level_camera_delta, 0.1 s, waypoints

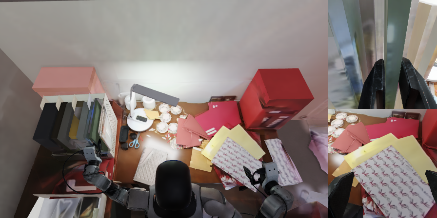R 376 840 230, -20 50 84, 98 2 22, 82. L -353 882 368, -4 7 100, 100 -1 4, 11. Camera 1084, -2 85 53, 100 2 0

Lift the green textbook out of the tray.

R510488496501502500500 L501465502503501503489
